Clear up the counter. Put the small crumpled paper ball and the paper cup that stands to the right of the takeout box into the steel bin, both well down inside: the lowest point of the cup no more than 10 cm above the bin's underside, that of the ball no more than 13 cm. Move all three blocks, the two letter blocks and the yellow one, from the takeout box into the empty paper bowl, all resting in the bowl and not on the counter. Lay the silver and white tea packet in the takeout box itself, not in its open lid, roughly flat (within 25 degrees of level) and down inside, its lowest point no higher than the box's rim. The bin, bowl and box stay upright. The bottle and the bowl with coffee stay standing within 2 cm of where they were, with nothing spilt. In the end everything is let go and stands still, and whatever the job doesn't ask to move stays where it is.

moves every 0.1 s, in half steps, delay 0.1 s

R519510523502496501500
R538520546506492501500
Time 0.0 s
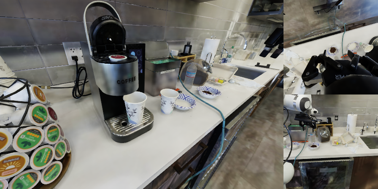C529 R640524380485598511406490466088e685446259

R567536582510486503500
R589550609512482503500
R601558628514480504493
R603560636514480504493
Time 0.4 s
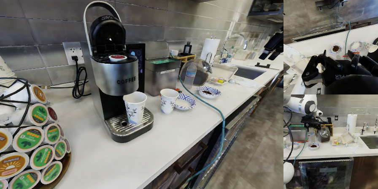C529 R649529389484598515409491460088e685446264

R601556642514478504492
R599554646515478502500
R600552648515478502495
R601554651516478500500
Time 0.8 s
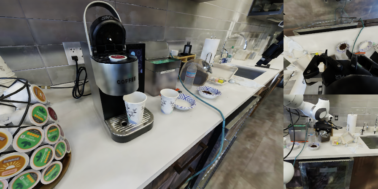C529 R665538406479596520413491451079e681447278

R602554652516476500495
R603556655516476500500
R605556656516476500495
R606558654516476500500
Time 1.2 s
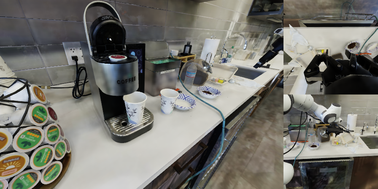C529 R680546425475594525418493443073e676451296

R604558653514476499495
R600558653515476502500
R587560650512478503500
R578562649511480502500
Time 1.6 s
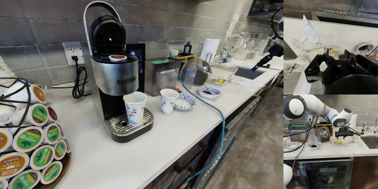C529 R695555443472592529424498435068e675462315

R561566646508484502500
R548570645506488501500
R530570632505490503500
R521570620503492502500
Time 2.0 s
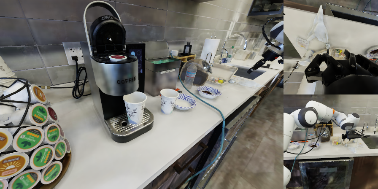C529 R705565460471591530427500431068e681479332

R506562595503494502500
R496552572
R492530549
R492508533
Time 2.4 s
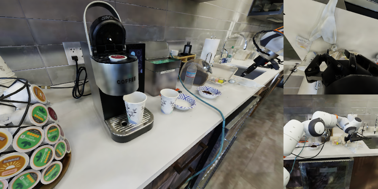C529 R707576472471591530430501429068e685495341

R494492522
R498484515501500505500
R500484512501500505500
R499488509501500505500
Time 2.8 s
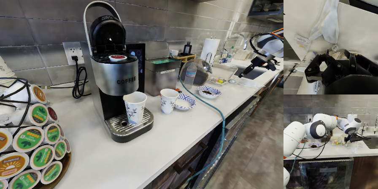C529 R706577474471591530430501429068e685498342

R500492507
R499494506
R498494508
R498494508
R498492508
R498492508
R499492506
R499492506
R499494506
R499494506
R493506512
R487520518
R480540525
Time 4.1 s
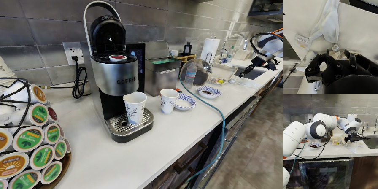C529 R706578474471591530430501428068e686499342

R478556533
R478558536
R484554539
R489542538505504503500
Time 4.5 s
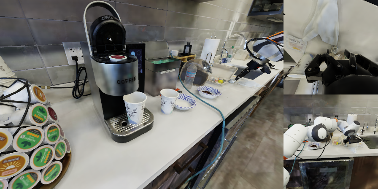C529 R702586476470591528431499428068e686505344

R493530535505504503500
R496514530505504503500
R501502526505504503500
R504494521505504503500
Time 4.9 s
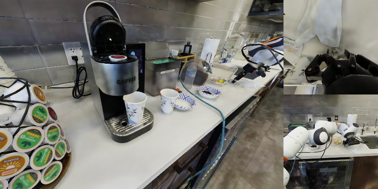C529 R701592478470591529431499428068e686511346

R503490518505502503500
R502490515505502503460
R501492514504502505460
R502494513502502504460
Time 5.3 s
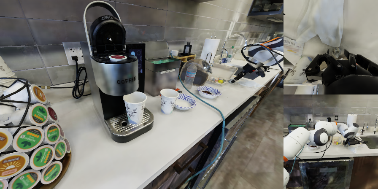C529 R701592479470591529430500428061e687513346

R502494513502502504460
R503494511502502504460
R501494510502502504464
R499494509502502504474
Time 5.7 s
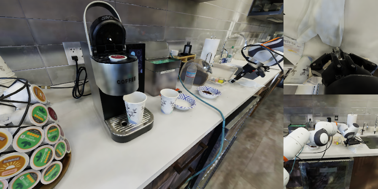C529 R701592479470591530430500428027e687513346

R499494509502502504474
R499494509502502504474
R499492509
R499492509
R502494508
R500494507
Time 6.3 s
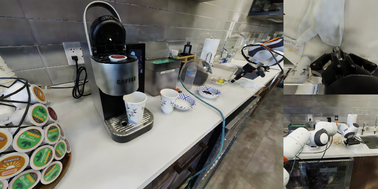C529 R701592479470590530430500429027e687513346

R500496507
R500496507
R500496507
R500496507
R500496507
R499496506
R500484500
R500472493
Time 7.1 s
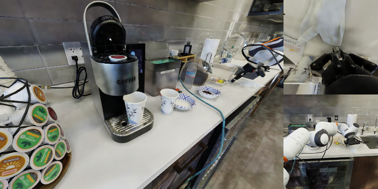C529 R701591480469590531430500429027e688514346

R493444480
R486418468
R472392453
R458378438496502500490
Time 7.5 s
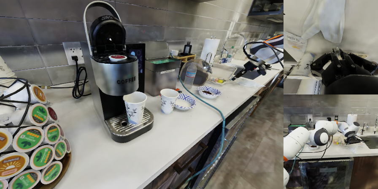C529 R701585481469589532429501429027e687510345

R443382428490512497490
R438396421486522492490
R433414418481534489490
R433430418480542486490
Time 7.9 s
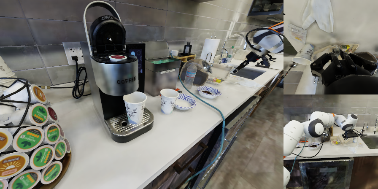C529 R693568477471590533425500434027e681495341

R434438419480546486490
R440442422480548486490
R465460435486536489490
R490476447491522492490
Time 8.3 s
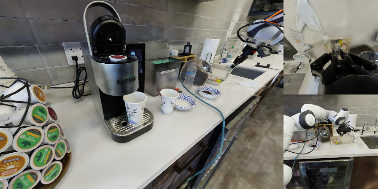C529 R681558471482594530413499451027e670484335

R511492458493512496490
R526502464495506497490
R526504469498504496490
R517500471
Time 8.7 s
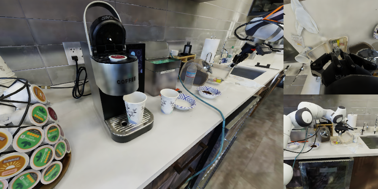C529 R679556469485595529410499456027e667481333

R511496474
R509494473
R506494474
R506494474
R506494474
R506494474
R506494474
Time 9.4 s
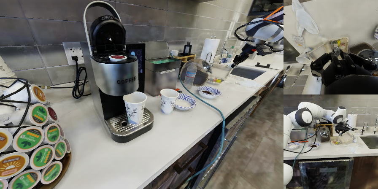C529 R680556469486595529410500457027e667480332

R506496474
R506504474
R508512479
R509518485
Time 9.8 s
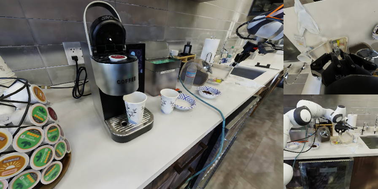C529 R680553467486595530410501457027e667478331

R509522489
R508522491
R507520492
R507518492
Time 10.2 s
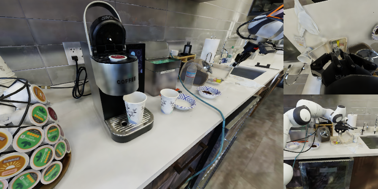C529 R680554466486595529410500457027e667477330

R507518492
R509518493
R509518493
R509518493
R509518493
R509518493
R509516493
R507512497
R503506499
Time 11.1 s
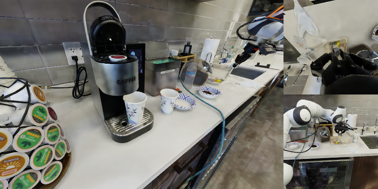C529 R681555465487595528410500457027e667477330

hold
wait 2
R476490486502502501490
R450478470505502503490
R408458440509506505490
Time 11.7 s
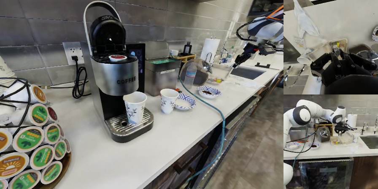C529 R680555465487595529410501457027e666476329

R376440414510508506490
R355430397511508509490
R346428384512506512490
R346434384512504512490
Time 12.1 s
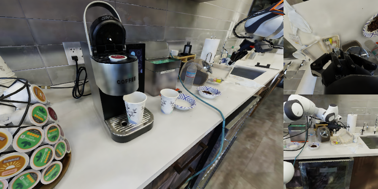C529 R663548458487593536408503460027e661467318

R349442386512502512490
R347452397512498512490
R344456406510496511490
R339462418510492511490
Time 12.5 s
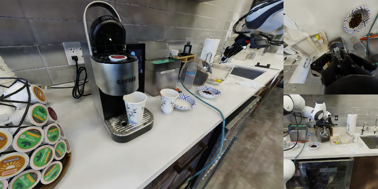C529 R638539444483589542408502460027e660456303

R334464426510490511490
R332464434511488509490
R332466439511488509490
R331464443511488509490
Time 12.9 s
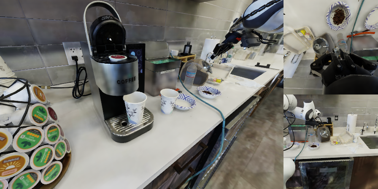C529 R611534433477586545411501454027e660453295

R332464446509488508490
R337466453510488506490
R340468463509490505490
R350472482507492504490
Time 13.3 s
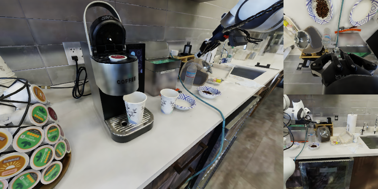C529 R585530423470583548415500447026e657452292

R355478501505496503490
R364490528
R370502546501500498490
R380516561
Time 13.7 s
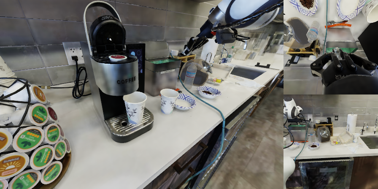C529 R564526419465580549418499443026e651455293

R384524568494502494490
R397536574492504493490
R405544576490504494490
R419558580487504495490
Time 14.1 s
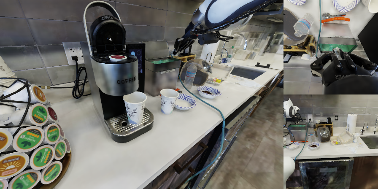C529 R550529424468582548418501442026e640463299

R431568580485504493490
R442576577485504493490
R448580571484502495490
R455582559484502495490
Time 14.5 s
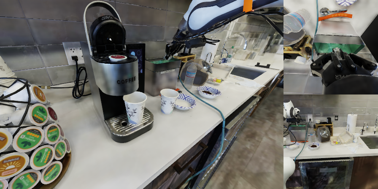C529 R542538432472586544418503443026e631475308

R460582551484502495490
R466580540486502496490
R471578534485502498490
R475578527485502498490
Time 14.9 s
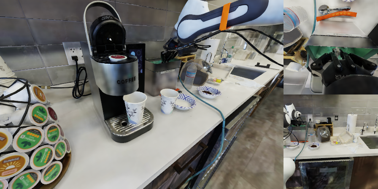C529 R539549437477589539418503443026e626488316

R477578523485502498490
R480556521488502500490
R484536516491502504490
R487518511494500506490
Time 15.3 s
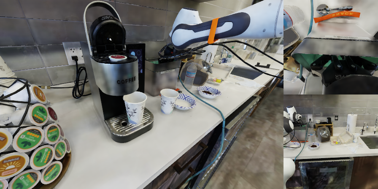C529 R537559439480592535418504443026e624500322

R490508505494500506490
R493504503492500505490
R495504501492502505490
R497508501492502505490
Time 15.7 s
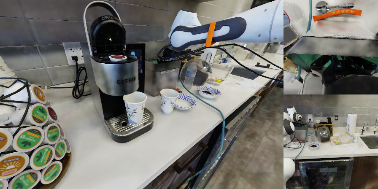C529 R536559440480591535418504443026e624504323

R497510501492502505490
R497512501492502505490
R497512501492502505490
R498512499492502505490
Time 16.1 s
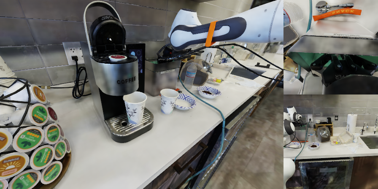C529 R536559440480591535418504443026e624504323

R498512499492502505490
R498512499492502505490
R498512499492500505540
R498512499492500505540
R498512499492500505540
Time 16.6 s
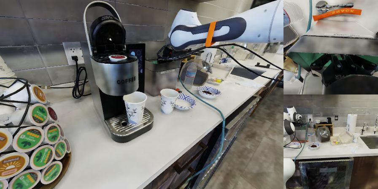C529 R536559440480591535418504443030e624504323

R498512499492500505533
R498512499492500505524
R499510502493500503515
R499508502496500502506
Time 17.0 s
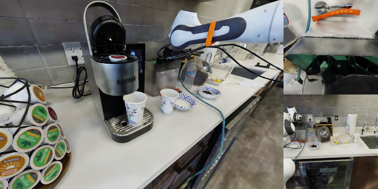C529 R536560440479592533417501444065e624505324

R498504503
hold
R497500498
R497498498
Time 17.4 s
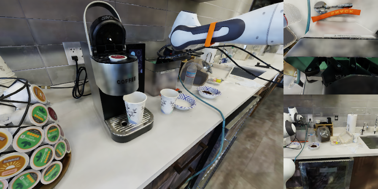C529 R536560441478592533417500444068e624506325

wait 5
R500484496502498501500
R501466494505498503500
R506438490509498505500
R510414483512500507500
R521400468512500507500
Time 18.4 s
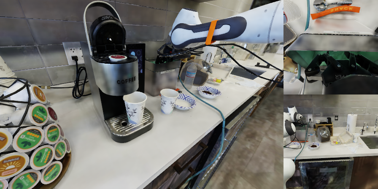C529 R535556441475590535417499444068e625503324

R534396455515500507500
R553398439515500507500
R570404423515500507500
R596422410511500504500
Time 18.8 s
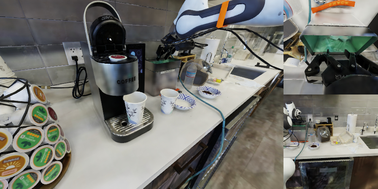C529 R534540440469585543417498444068e627489317

R616436399511500502500
R648460397509500501500
R668478398
R685494413502504504500
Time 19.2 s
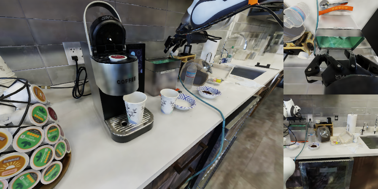C529 R545528433467581549417500445068e635470306

R694502430501510505500
R697506459502520508500
R695508486500528512500
R691508512501538514500
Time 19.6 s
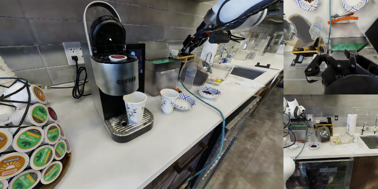C529 R571526430469579553413498451068e649457298

R688508533499544518500
R681506543500548519500
R677506550499548521500
R671506553501550522500
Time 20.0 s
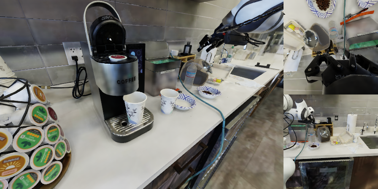C529 R599526438476577559405492471068e657454296

R668506554501550522500
R664510556503550523500
R662514560506550522500
R661522566510548522500
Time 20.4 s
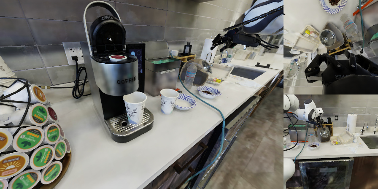C529 R625526449483575564402482496068e660454299

R659528570511548521500
R657534573515548518500
R655536576516548516500
R652536577518548517500
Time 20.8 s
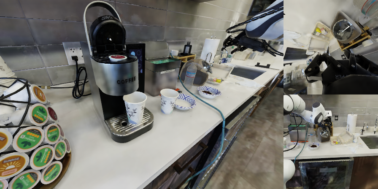C529 R650528459492571570406472518068e661457304

R651536579519548519500
R651536579519548519500
R653534580520548517500
R653534583520548517500
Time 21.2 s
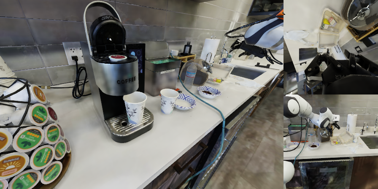C529 R674534469504565575415463537068e662463314

R652532584522546518500
R643532584523544516500
R636532584521542515500
R618532583521540512500
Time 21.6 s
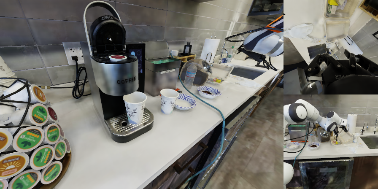C529 R697539479516561578428453551068e664473326

R604530583520536510500
R582532582519530507500
R565534579517526506500
R548536575517520503500
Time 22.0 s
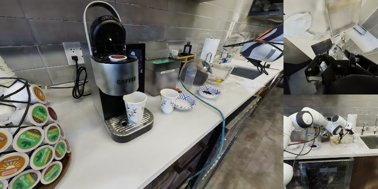C529 R712545489526556579441445559068e665486336

R538534572515518502500
R531532572515516502500
R530532571513514501500
R521520555512510500500
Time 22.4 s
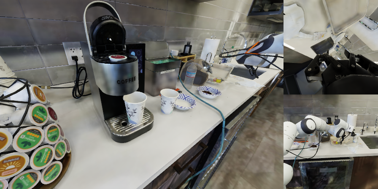C529 R717551497532553579447441561068e665501343

R517508538510506499500
R513496522507504500500
R512486512505502499500
R512480507
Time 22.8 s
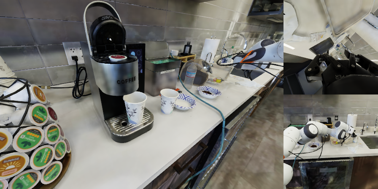C529 R718555503534550580448439560068e667512346

R512480503
R513484501
R514486499
R517488499
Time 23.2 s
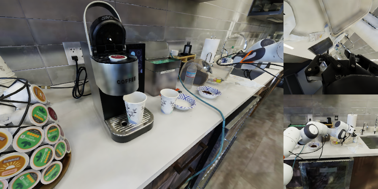C529 R718554503534549580448439560068e667512346

R517488499
R517488499
R515488498
R515488498
R513490498
R510492499
R510492499
R510492499
R510492499
R510492499
R510492499
R507494500
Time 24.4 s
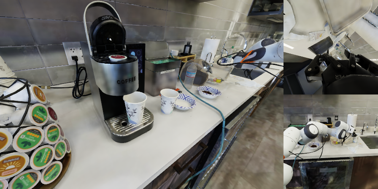C529 R719553503535549580448439560068e668512346

R505496499
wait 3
R501510505
R501520510
R503534518
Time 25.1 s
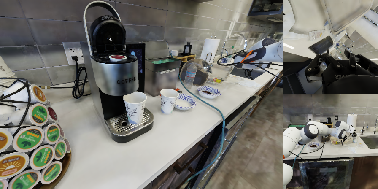C529 R720553503535549580449438560068e668513346

R506546525
R508552530
R507552532
R505536526
